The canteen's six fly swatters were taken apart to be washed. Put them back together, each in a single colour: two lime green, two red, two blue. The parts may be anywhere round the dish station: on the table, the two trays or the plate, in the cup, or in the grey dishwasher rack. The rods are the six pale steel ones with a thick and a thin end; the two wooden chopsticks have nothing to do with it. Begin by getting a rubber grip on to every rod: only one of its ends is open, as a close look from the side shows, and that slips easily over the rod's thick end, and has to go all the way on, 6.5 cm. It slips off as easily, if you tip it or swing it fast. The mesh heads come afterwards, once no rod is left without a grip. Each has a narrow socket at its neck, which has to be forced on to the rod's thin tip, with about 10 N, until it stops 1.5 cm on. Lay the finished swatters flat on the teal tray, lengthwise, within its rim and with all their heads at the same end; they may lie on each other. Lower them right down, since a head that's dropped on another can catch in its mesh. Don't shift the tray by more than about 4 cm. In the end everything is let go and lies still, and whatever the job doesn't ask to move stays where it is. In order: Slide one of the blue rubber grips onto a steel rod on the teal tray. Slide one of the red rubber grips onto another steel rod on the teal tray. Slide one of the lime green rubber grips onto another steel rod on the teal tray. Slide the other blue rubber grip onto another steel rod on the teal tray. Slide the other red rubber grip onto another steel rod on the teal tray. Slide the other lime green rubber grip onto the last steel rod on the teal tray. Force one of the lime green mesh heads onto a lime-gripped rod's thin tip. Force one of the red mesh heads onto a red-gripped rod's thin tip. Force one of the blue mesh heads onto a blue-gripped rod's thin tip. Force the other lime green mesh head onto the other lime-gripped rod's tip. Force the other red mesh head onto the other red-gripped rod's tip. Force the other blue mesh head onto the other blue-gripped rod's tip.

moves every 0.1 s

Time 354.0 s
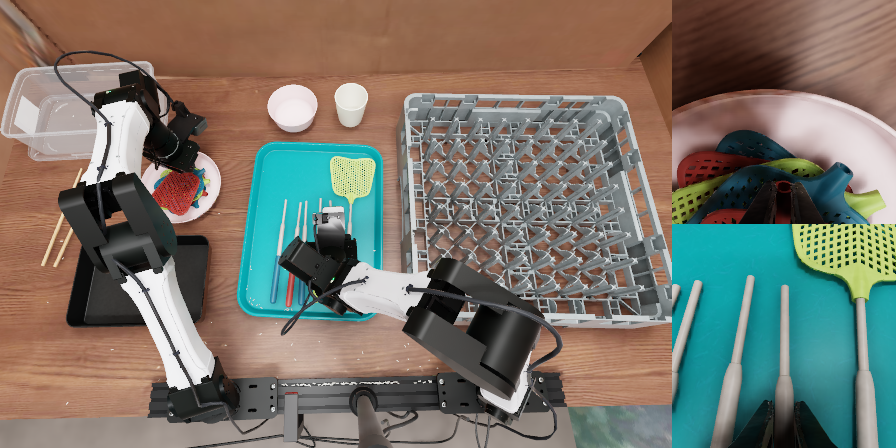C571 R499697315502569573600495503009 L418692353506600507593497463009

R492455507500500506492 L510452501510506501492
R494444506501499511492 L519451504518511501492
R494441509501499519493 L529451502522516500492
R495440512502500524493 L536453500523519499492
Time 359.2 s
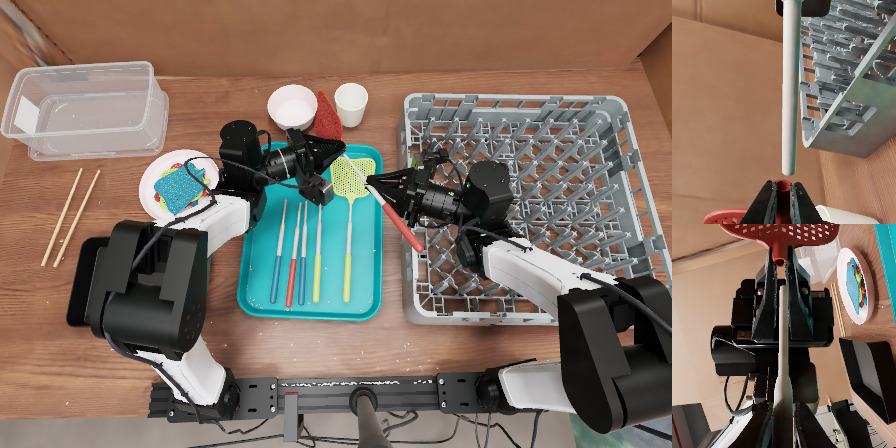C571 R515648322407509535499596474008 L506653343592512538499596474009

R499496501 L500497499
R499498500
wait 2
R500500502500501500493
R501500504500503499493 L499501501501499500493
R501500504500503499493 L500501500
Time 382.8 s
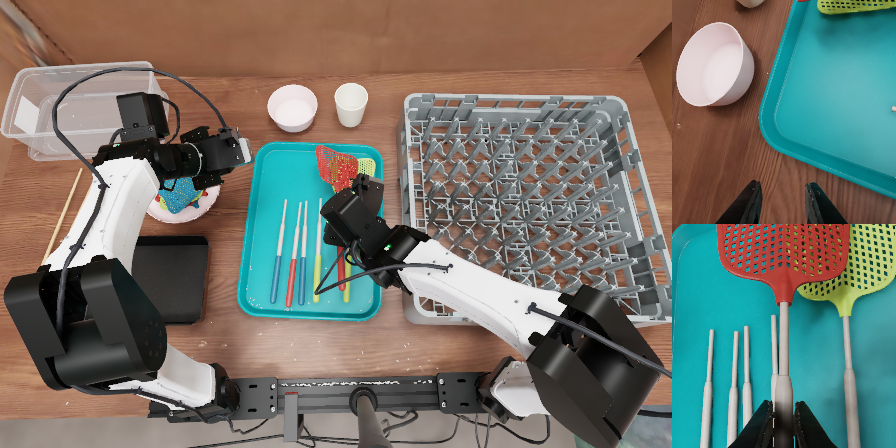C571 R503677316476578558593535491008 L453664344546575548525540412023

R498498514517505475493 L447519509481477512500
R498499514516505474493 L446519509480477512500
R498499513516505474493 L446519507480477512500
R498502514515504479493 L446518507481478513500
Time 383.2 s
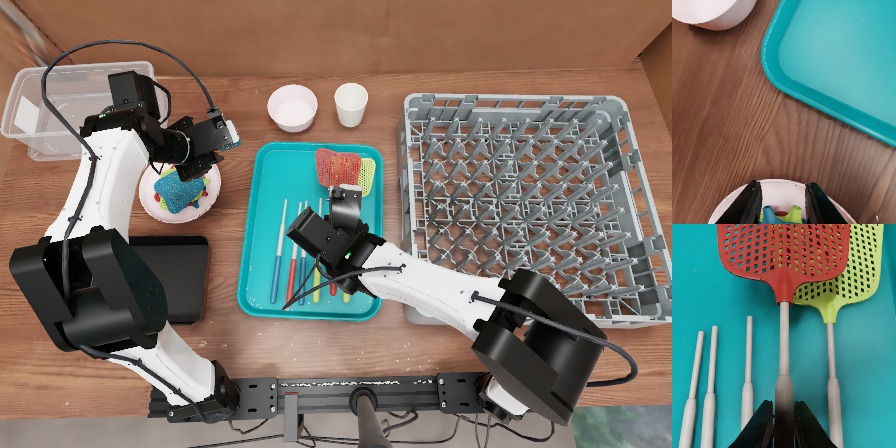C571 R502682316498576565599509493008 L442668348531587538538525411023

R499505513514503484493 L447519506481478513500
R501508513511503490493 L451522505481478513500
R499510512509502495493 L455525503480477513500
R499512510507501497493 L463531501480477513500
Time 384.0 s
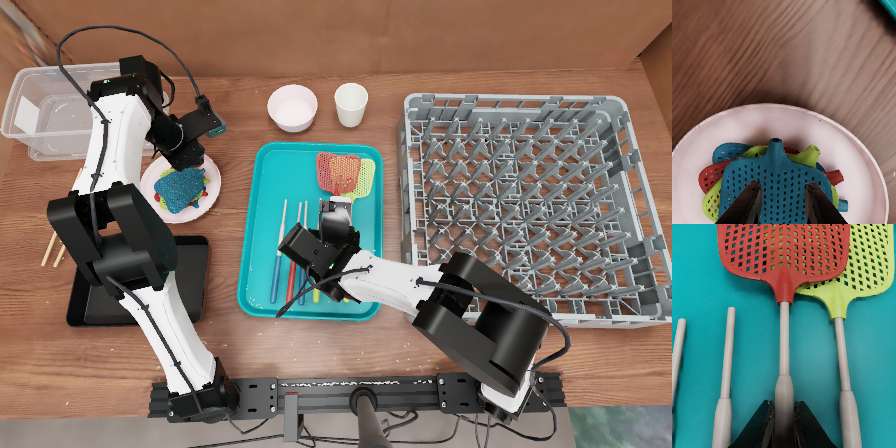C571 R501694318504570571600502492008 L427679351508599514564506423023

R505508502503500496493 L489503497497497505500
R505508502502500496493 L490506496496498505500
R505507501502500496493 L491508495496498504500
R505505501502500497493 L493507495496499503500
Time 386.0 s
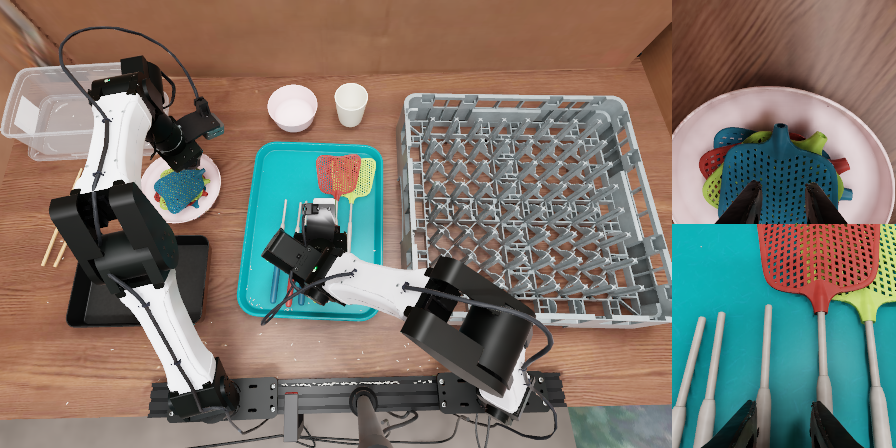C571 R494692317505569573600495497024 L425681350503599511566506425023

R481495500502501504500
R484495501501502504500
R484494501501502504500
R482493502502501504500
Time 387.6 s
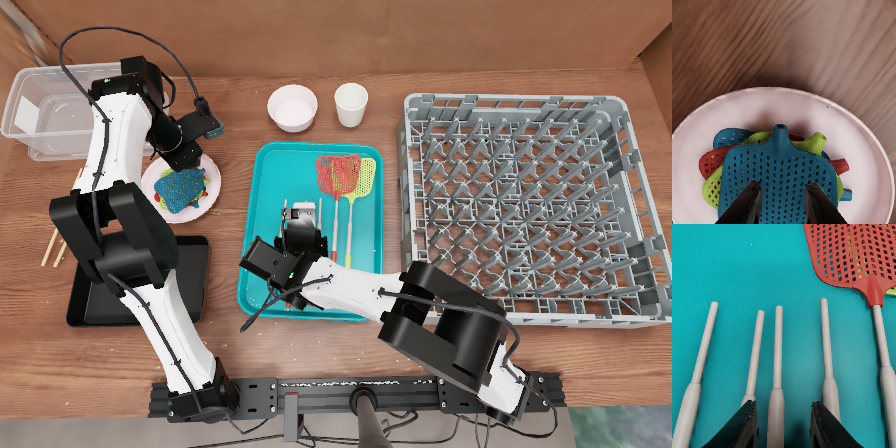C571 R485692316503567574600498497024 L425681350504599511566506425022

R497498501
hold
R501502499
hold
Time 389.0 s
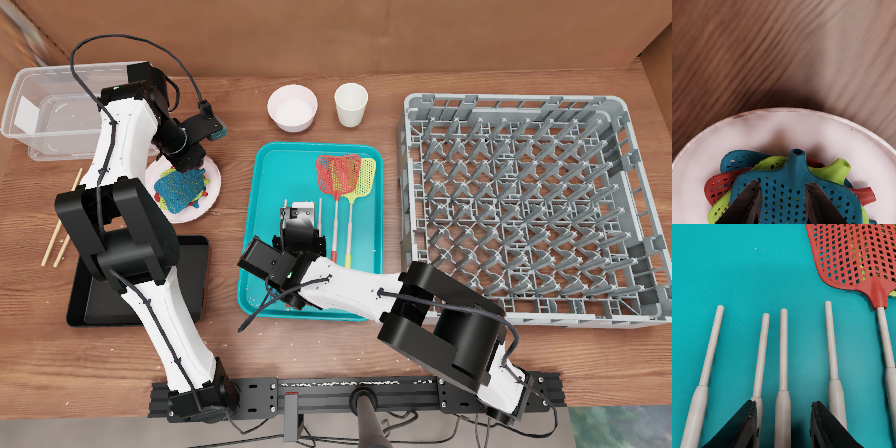C571 R485691316503567574600499497024 L424686353503599514565509424022

L501528492494503501500
L501529491494502501500
L501528492494502501500
L501528491495502501500
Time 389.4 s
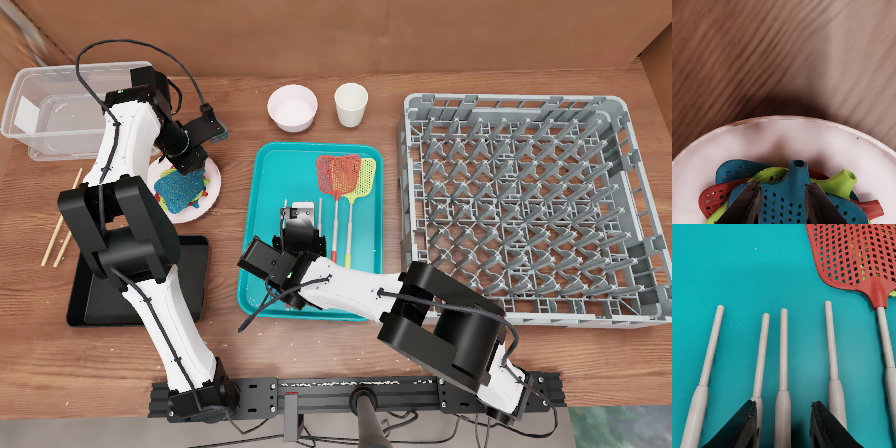C571 R485691316503567574600499497024 L424689354503599514565509424022

L501527491495502501500
L502525491494502501500
L501521491494502501500
L501520492495502502500
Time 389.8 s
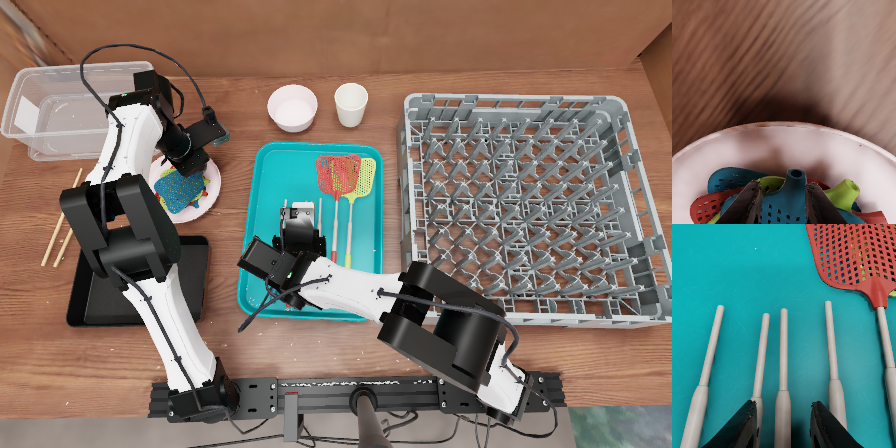C571 R485691316503567574600499497024 L424691353503599513565508424022

L501518492496502502500
L501517492496502502500
L501517491495502501500
L501513494496502501500
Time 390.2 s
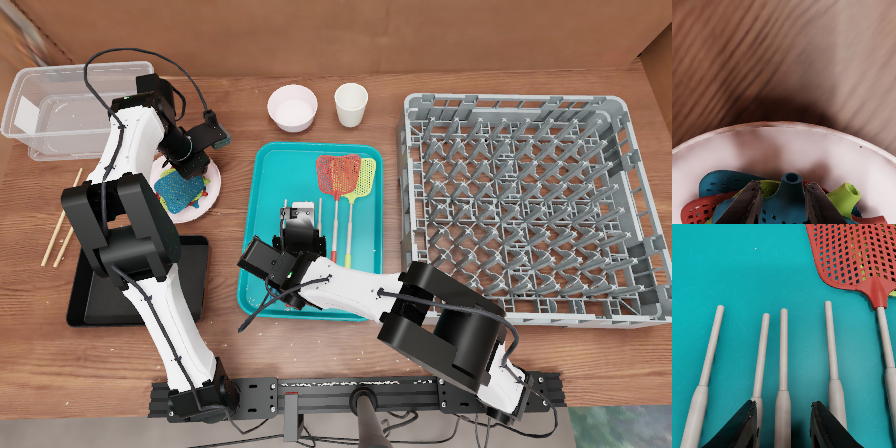C571 R485691316503567574600499497024 L424694353503599512564507424022

L502510495497502501500
L502506496
L501503499
hold
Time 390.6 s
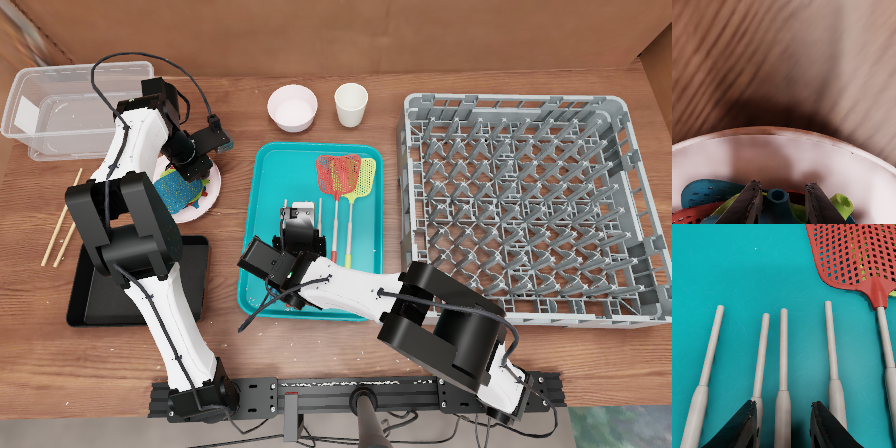C571 R485691316503567574600499497024 L425696351502600509563506422022

hold
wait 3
R503507497499500500500 L499498501
R505515493498500500500 L498497502
R506521493 L498497502500500500491
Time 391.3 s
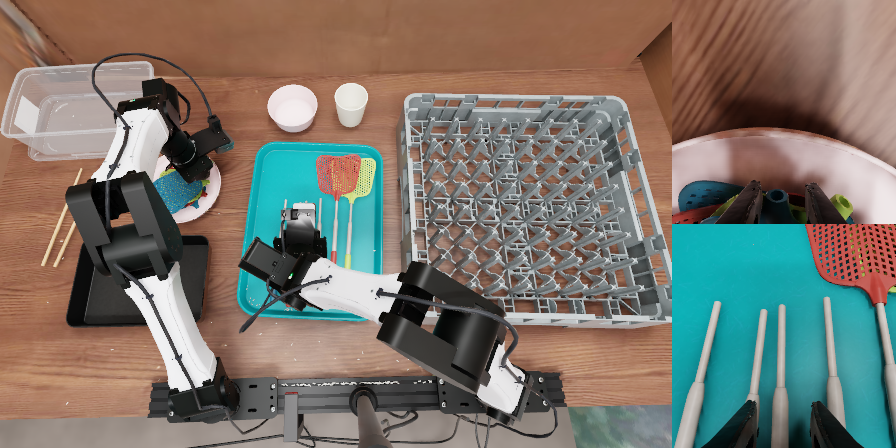C571 R485693315503567574600498497024 L425696351502600509563505422020

R504523494 L498497502500500500491
R503520497 L498496503501500500483
R502516498 L498494504501500500486
R501511498 L498494503501500500492
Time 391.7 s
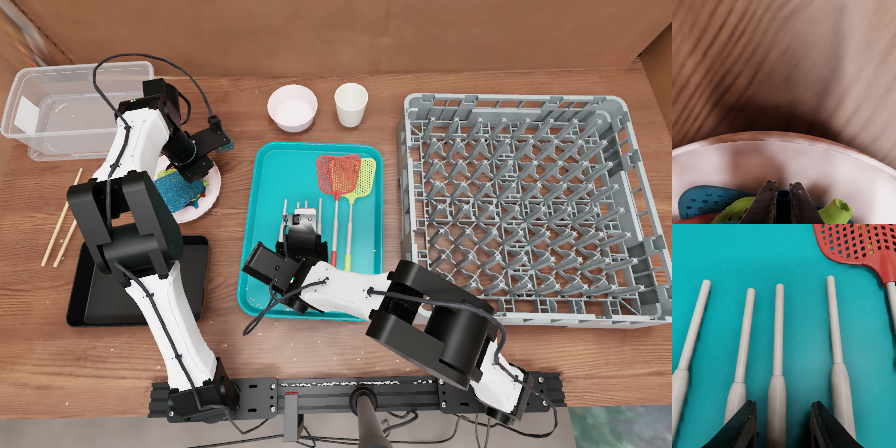C571 R485697315503567574600498497024 L424696352502600509563506422009

R503510497 L498495502501500500492
R503510496 L499497501501500500493
R504510496 L499497501
R503510496 L499497501
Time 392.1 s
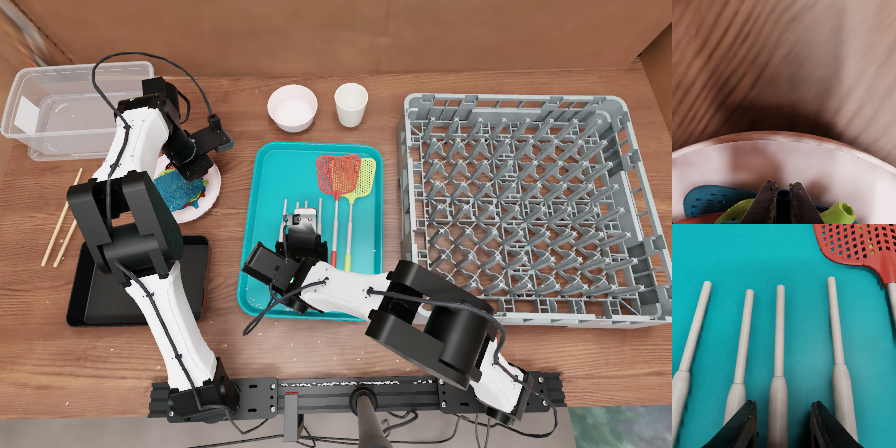C571 R485697315503567574600499497024 L424696352502600509562506422008

R504510496 L500497501
R504510496497500499489 L500497501
R503510496497499499489 L500498500
R503510496497499499482 L500498501
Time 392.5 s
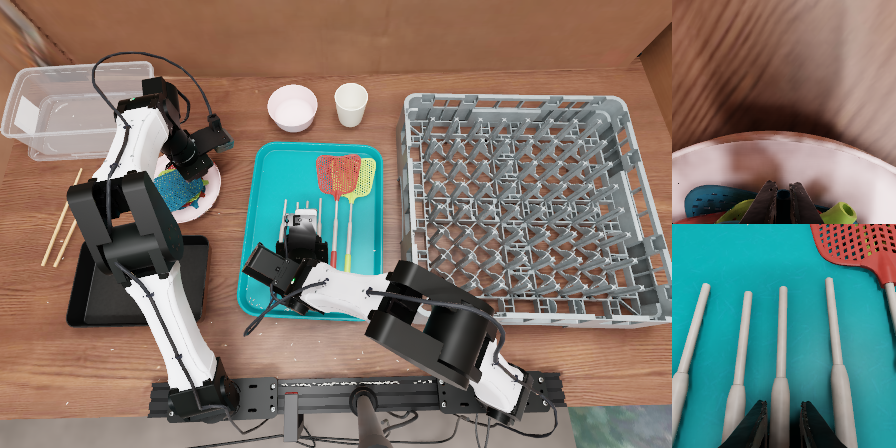C571 R485697315503566575600499496011 L424696352502600509562506422008

R503510496497499499486 L500498501
R502509496496499499492 L500498500
R502509497496499499493 L500498500
R498497500496499499493 L500492503
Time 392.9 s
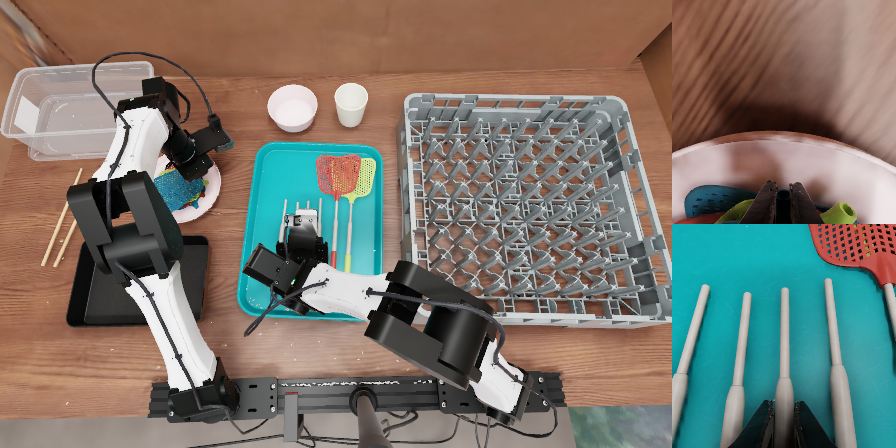C571 R485697315504565576600499496008 L424696352502600509562506422009

R493486504497499499493 L499485506
R491473505497499500493 L500472504
R489461506 L501466499
R492452506499498510493 L510467496505504498492
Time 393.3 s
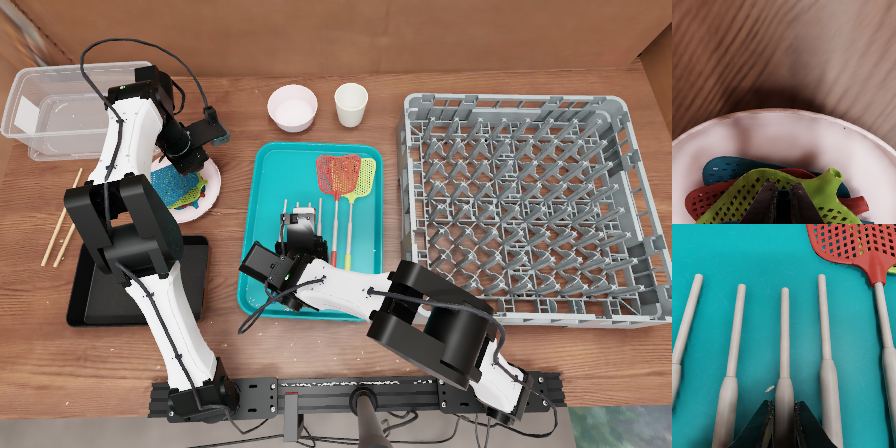C571 R486696314507570571600492497008 L424689352502600507562504422009

R497442507499498517493 L519462500513509497492
R503439508499498522493 L529463498517513495492
R506438511500499525493 L538468497519516494492
R507439513501499527493 L545478495517518493492
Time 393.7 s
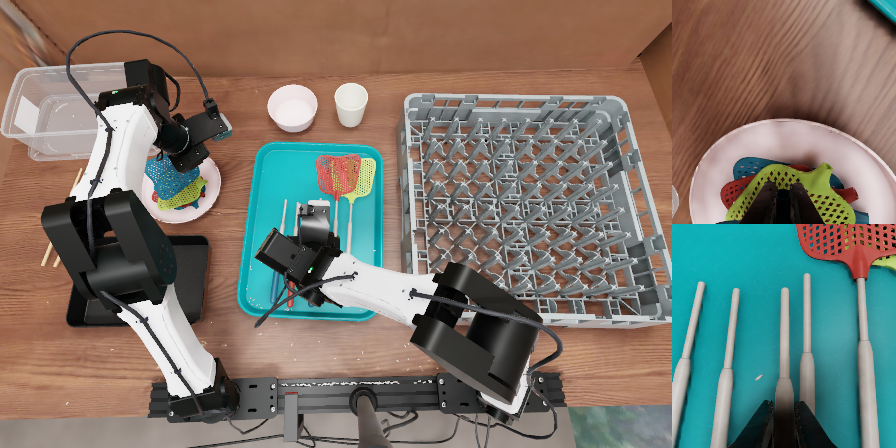C571 R490690313494577564600510498008 L430678353506596526553519418009

R509442512501498526493 L548485493516519492492
R509443512501498526493 L548486493516519492492
R509444511501498526493 L547485492516519492492
R509444511501497527493 L547483492517519493492
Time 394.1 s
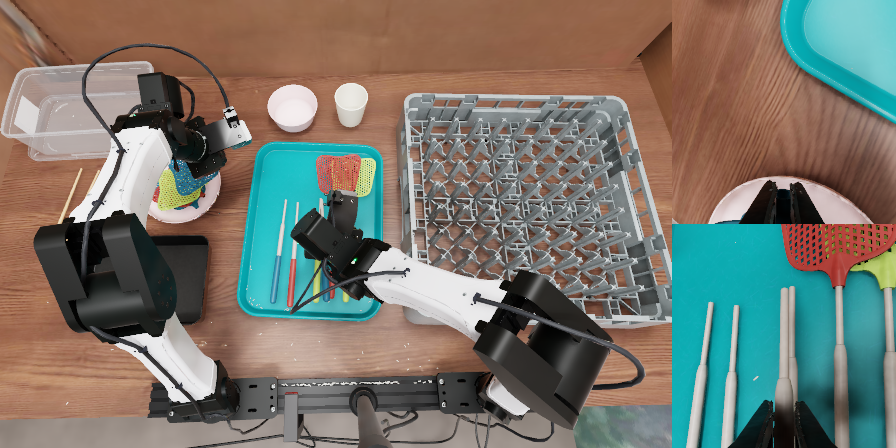C571 R496683313476578557595532496008 L443675352517589542540533414009

R509443510501497527493 L548483492517519493492
R509443510501497527493 L548484491516520492492
R509443509501497527493 L547485490516520492492
R509443509501498527493 L547486490516520492492
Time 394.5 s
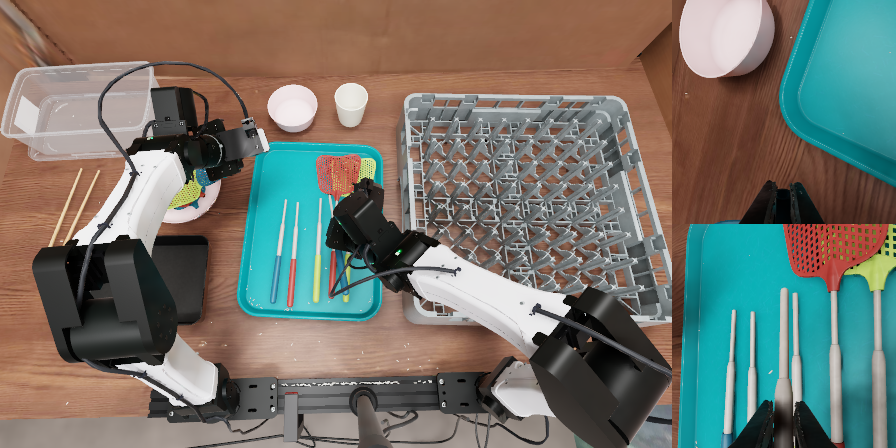C571 R502677314457575551585553493008 L455670353531578555526548417009

R510444508501498527493 L547486489517520492492
R510443508502498528493 L548485488517520493492
R510443507502498528493 L547486487516520493492
R511444506501498527493 L547486487516520493492
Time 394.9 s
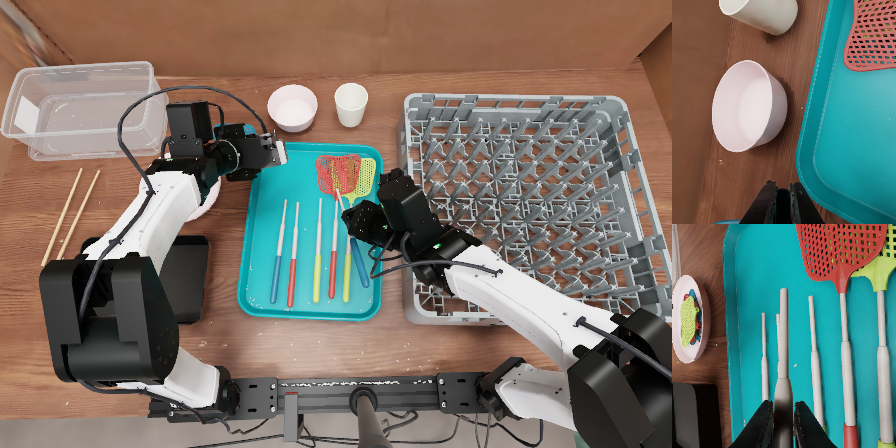C571 R507670315440566546570571489008 L468665352545563563514564425009

R511444506501497527493 L546486487516520493492
R511444506501497527493 L546487486515520493492
R511445505502497527493 L546486485515520493492
R511446504502497526493 L545486484516520493492
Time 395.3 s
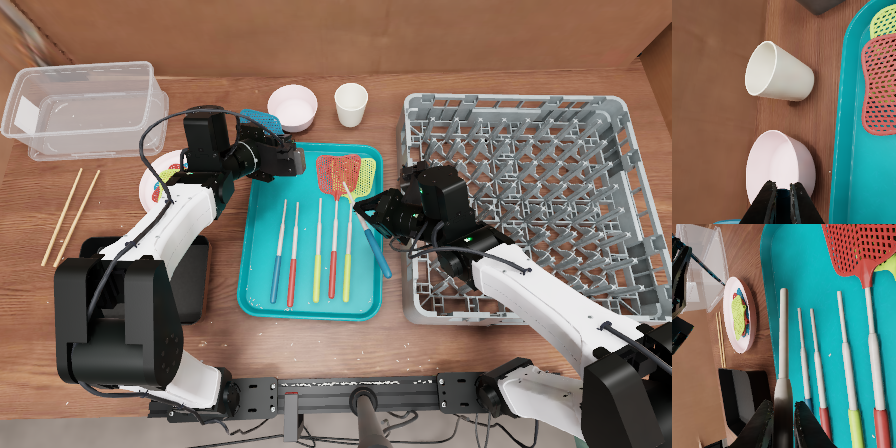C571 R512663316425552541550585483008 L481660352560547564506578438009

R511448504501497526493 L545488483516520493492
R509450505501497525493 L543490482515520493492
R508454505500497524493 L540495481513519494492
R505462503501498517493 L529504483506514496492
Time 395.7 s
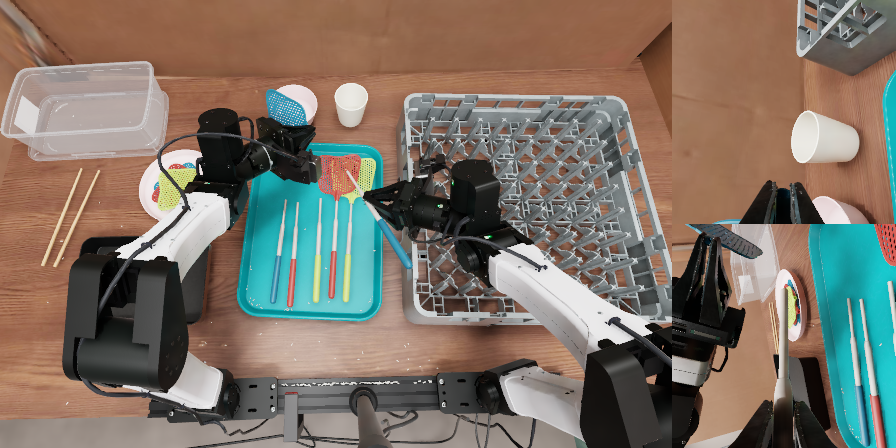C571 R515655317414534537528594480008 L493652351574528561501590457009

R503470504499499515493 L525511482503513497492
R503474507500500514493 L522512484504513497492
R504475509500501514493 L522511484505513497492
R505478508500501510493 L518514484502511498492
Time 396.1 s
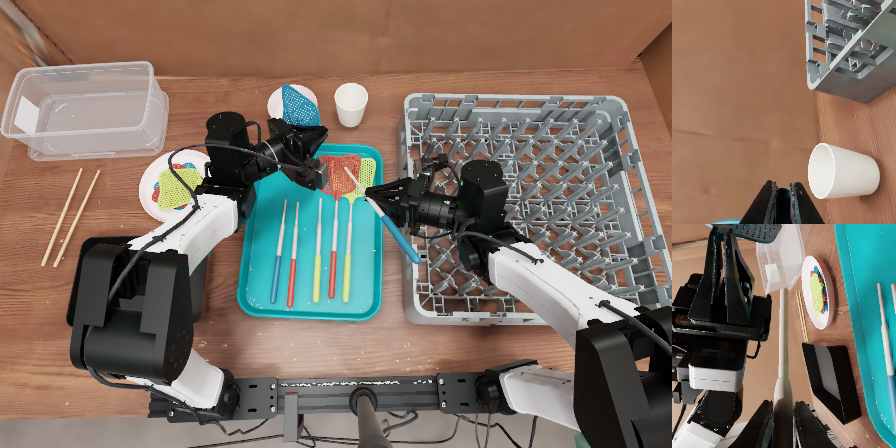C571 R515653318409523534515596476008 L498650349580520556500594466009

R503479508500501509493 L515514483501509498492
R502478510503502509493 L513513484501509498492
R502479511503502508493 L513514484501509498492
R503481511501502508493 L513514484501509498492
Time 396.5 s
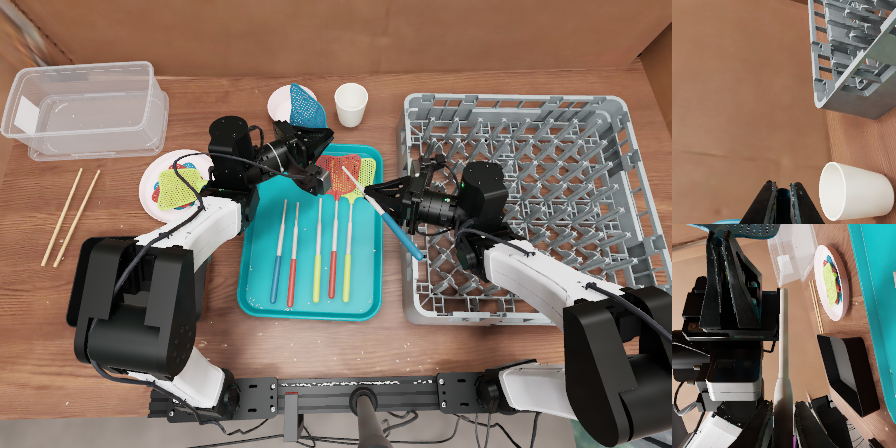C571 R515652319407516532507596473009 L501649347584515552500596473009

R503479512502503508493 L513514483501509499492
R503479512502503508493 L512514484501508499492
R503480510503503505493 L510514486499506499492
R504481509504504503493 L507516489497505500492
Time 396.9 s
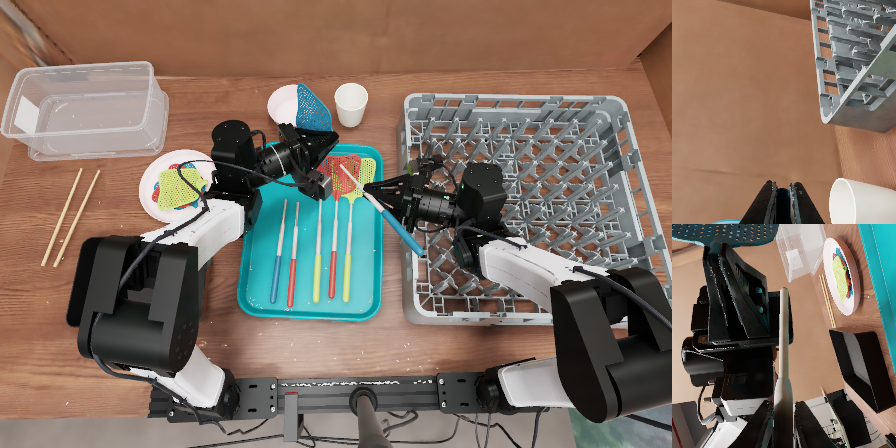C571 R514653320405512530502595469009 L503649345587511548499598478009

R504479509506504502492 L506516490496503500492
R504479509507504502493 L505515491496503500492
R504478509508504501492 L504515492496502500492
R504481509507504501493 L504515492496502500492
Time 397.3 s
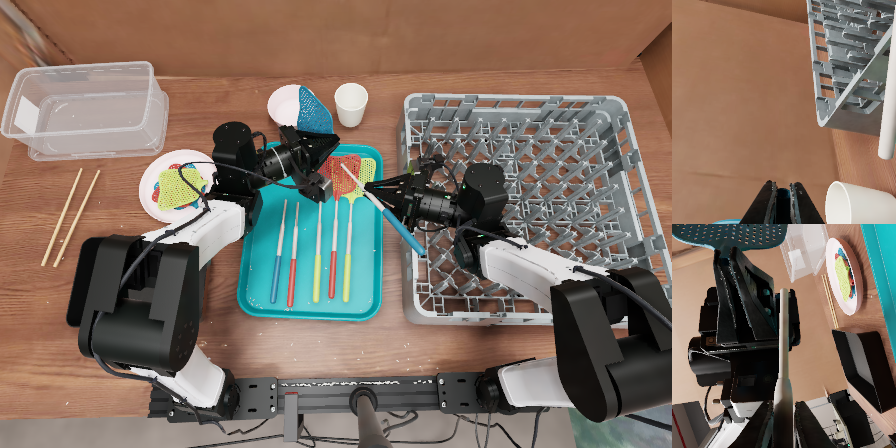C571 R515652320406511531501595469009 L503650344588512547499597477009

R503482508507503501492 L504512493496502500492
R502482507506503501493 L503507496
R501485505505502500492 L501502498
R500488504504501500493
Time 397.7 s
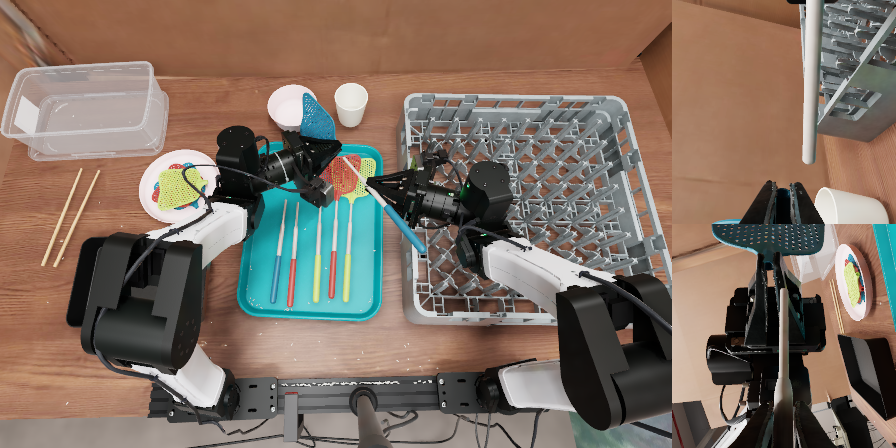C571 R516648321406509533499596473009 L504652342588513545499597475009

R500494503
hold
R500502500
hold
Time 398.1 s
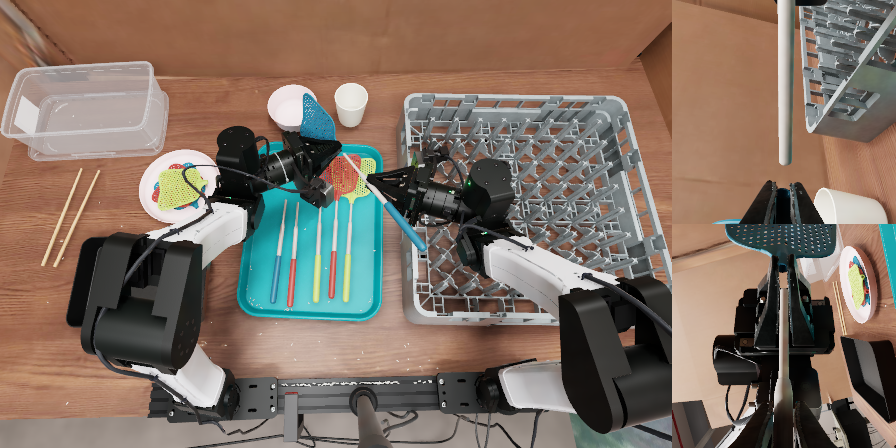C571 R516647322406508534499597474009 L504652342588513545499597475009

hold
hold
R500501500502500499492 L501500499499501499492
R500501501504500499492 L502500497499502499492
R500501501503500499492 L503499496499503499492
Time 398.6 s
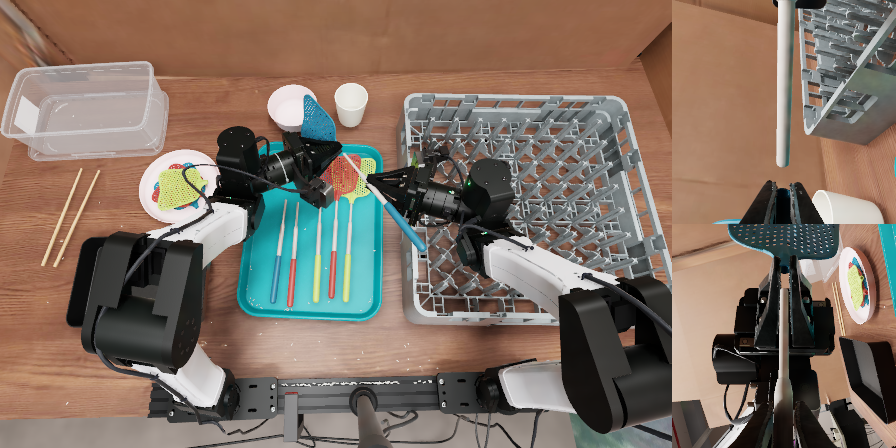C571 R516647322406509534500597475009 L504653342589513544499596474009

L503498494500504499492
L503498494500504499492
R500501500 L503498494500504499492
L502498496
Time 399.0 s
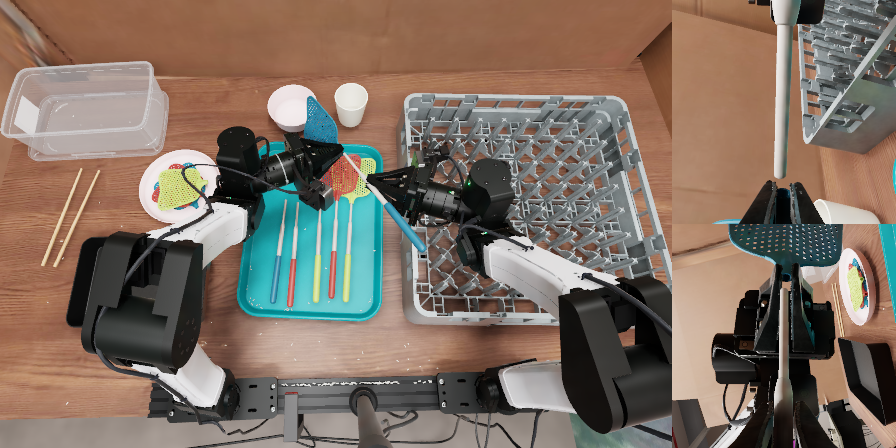C571 R516647322406509534500597476009 L505652340590512541499596473009

L502498497
L501498499
hold
hold
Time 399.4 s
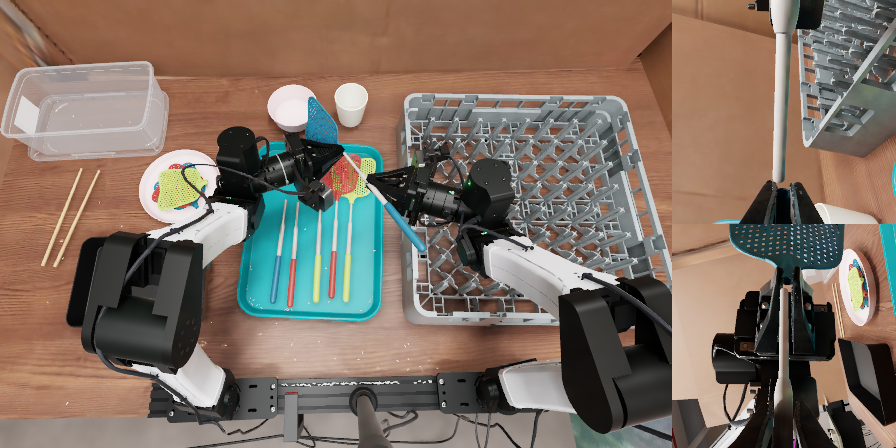C571 R516647322406508534500597477009 L505652340591512540499596473009

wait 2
R500501500497500501492 L501499499500500499492
R500501500495501502492 L501498499499501499492
R500501500495501502492 L501499498
R500502500495500501492 L501499497499502499492
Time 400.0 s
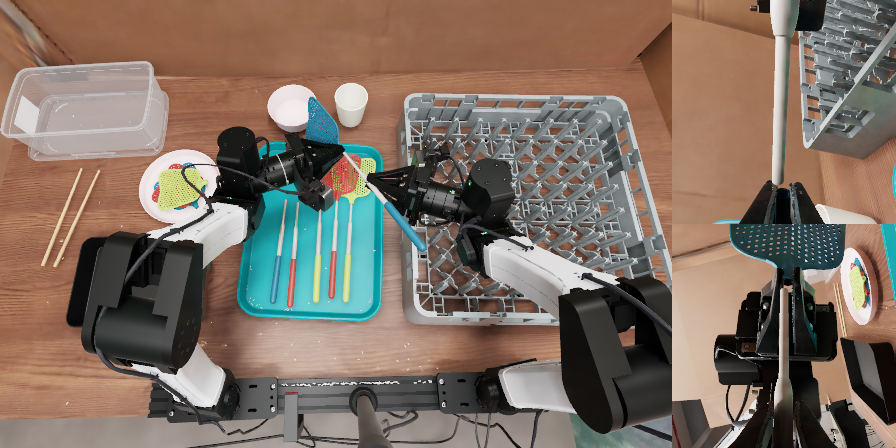C571 R516647322406508534499597475009 L505652340591512540500596473009

R500502500496500501492 L502499496
R500502500497500501492 L502498495499503499492
R499502499497500501492 L502498495499504499492
R499502499 L503498494499504499492
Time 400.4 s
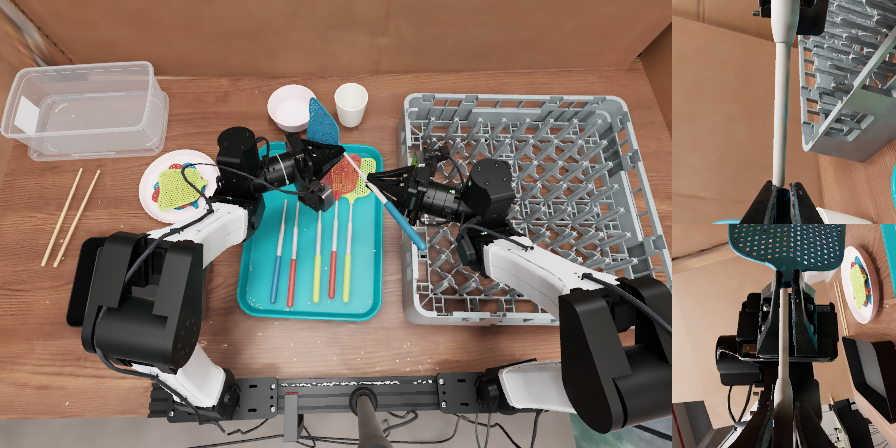C571 R516647322406508534499596474009 L506652339592511538500596472009

R500502499 L503498494500504499492
R499502499 L502498495500503499492
R499502498497499500493 L503498494498504498492
R499502498495499501493 L503498493497504498492
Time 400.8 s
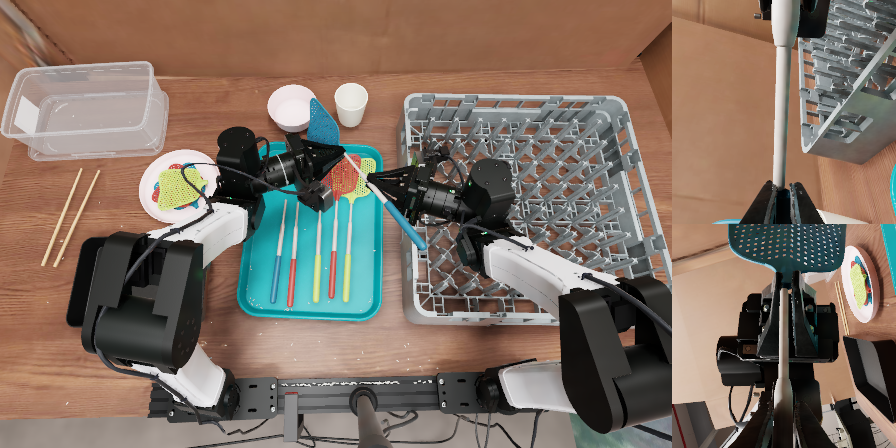C571 R516647322406508534498596473009 L506652339592511538500596471009

R499502498500499500493 L503498493500505499492
R499502498505499498493 L503498493504505500492
R500502499505499498493 L503497493504505500492
R500503500504500498493 L503498493504505500492
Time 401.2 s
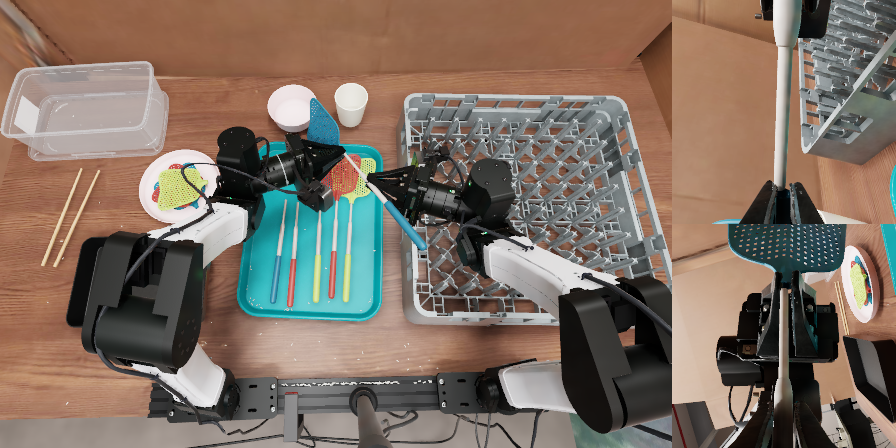C571 R516647322406508534498596473008 L506652339592511538500596471009

R500502500499500500493 L503498493500504499492
R500502500494501501493 L503498493497504498492
R499502499496500501493 L504497490498506498492
R499502498500499500493 L505497488500508498492
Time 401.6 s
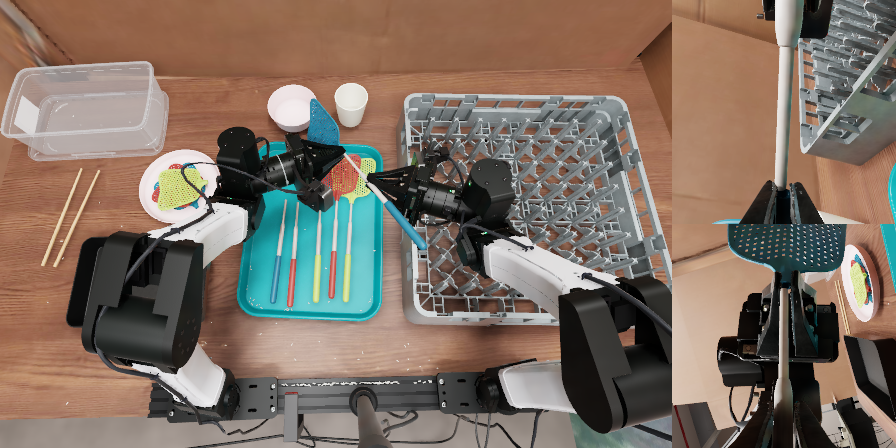C571 R516647322406508534498596472008 L506652339592511538501595470009

R499502498 L505496488501508499492
R499502498 L505497488501508499492
R499502498 L505496489501507499492
R499502498 L505496489501507499492
R499502498 L505497489501507499492
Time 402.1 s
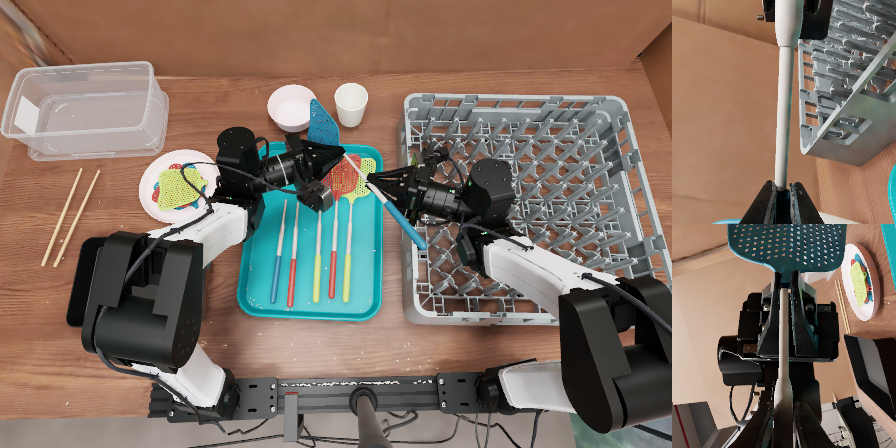C571 R515647322406508534498596472008 L506652339592511537501595470009

R500502498 L505496489501507499492
R500502499 L505497489501507499492
R500502499 L505497490501506499492
R500502500 L505497491501505499492
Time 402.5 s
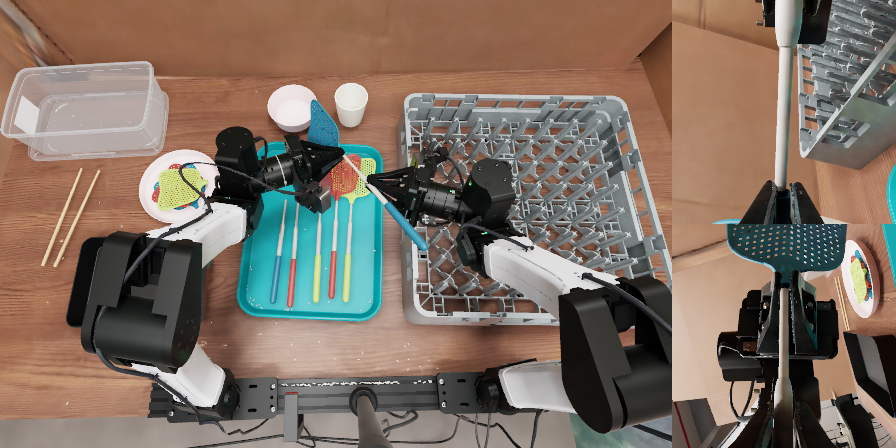C571 R515647321406508532498596472008 L506652338593511536500595470009

R501502501 L505497493501505499492
R501502502 L505497493501504499492
R501502502 L505498494501504499492
R501502503 L505498494501503499492
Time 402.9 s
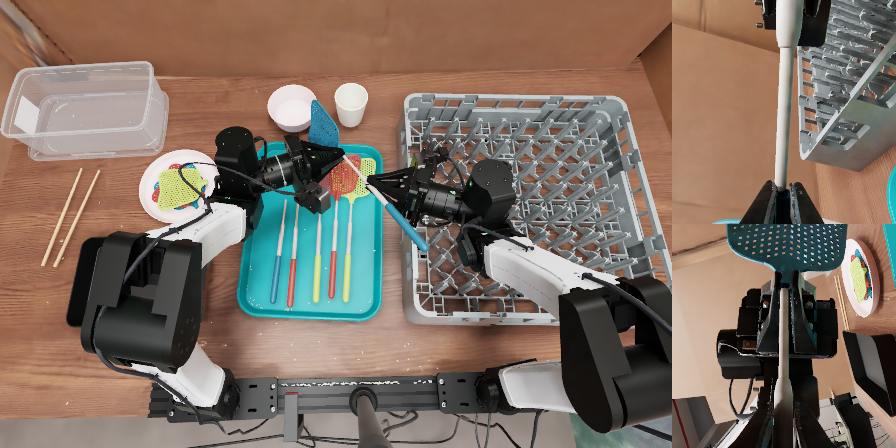C571 R516647321406507532498596473008 L506652338593511535500595470009

R501502503 L505498494501503499492
R501502503 L505498494501503500492
R501502503 L505498494501503500492
R501502503 L505498495501503499492
R501502503 L505498495500503499492
R501502503 L505498495500503499492
R501502503 L505498494500503499492
R501502503 L505498495500503499492
R501502503 L505498495500503499492
R501502503 L503499497500501500492
R501502504 L502499500500499500492
R501502504498503500493 L501500503500498501492
R501502505498503499493 L500500505500496501492
R502502505498503500493 L500500507500495501492
R502501505498503500493 L499500508500494501493
R501502505498503500493 L499500508500494501492
R501502505498503500493 L499500508500494501492
R501501505498503500493 L499500508500495501492
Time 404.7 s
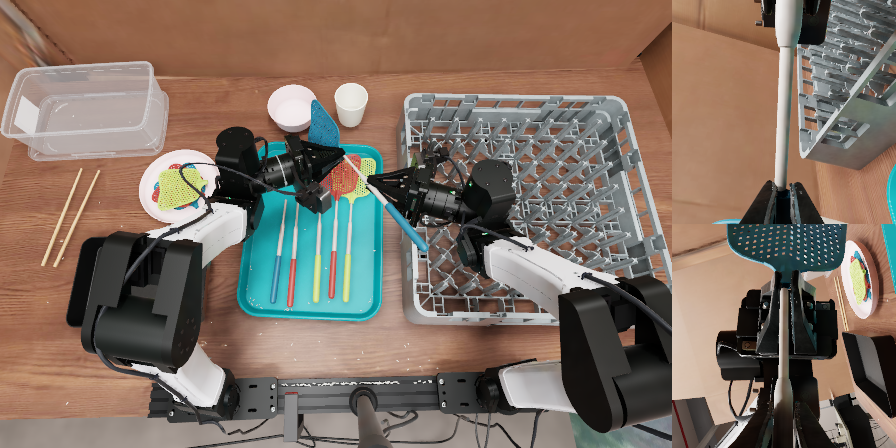C571 R516647321406508532498596473008 L506652338593511536500596470009

R501501504498503500493 L498500507500495501492
R501501504 L498499507500495501492
R501501504 L498499506500496501492
R501501503 L498499506500496500493
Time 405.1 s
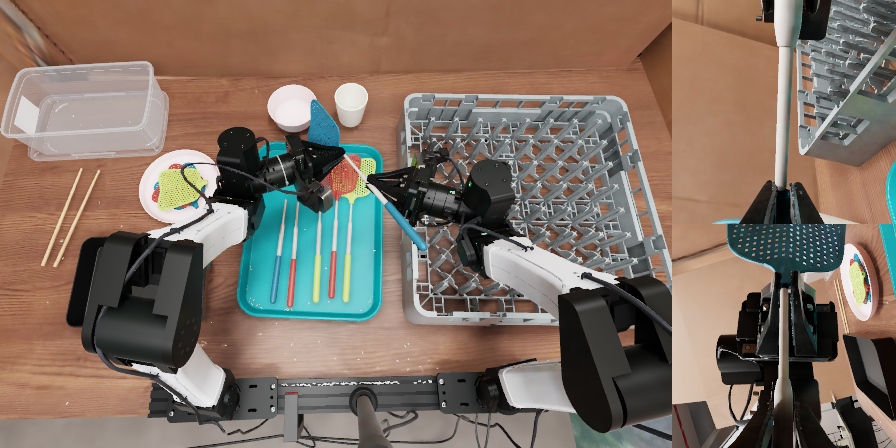C571 R516647322406508534498596472008 L506652339592512537500595470009

R501500502 L498498505
L498498504
L498498503
L498498502
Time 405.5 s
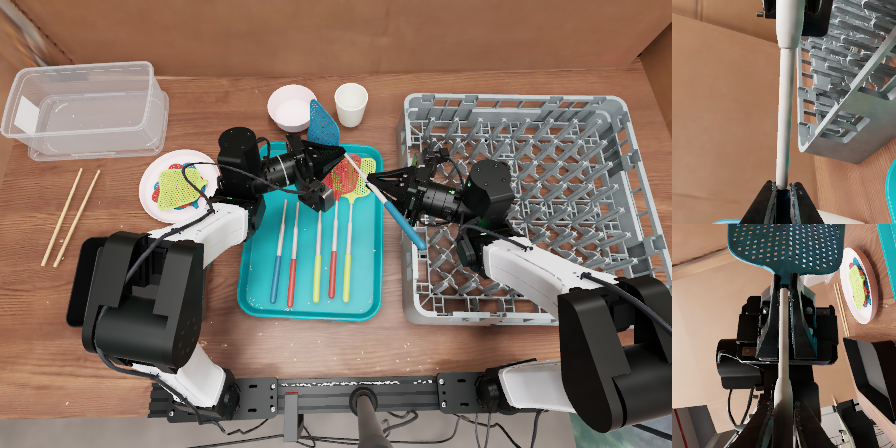C571 R516647322407508535498596471008 L506653339592512538500595469009

L498498502
L498498502
L498498502
L499498502
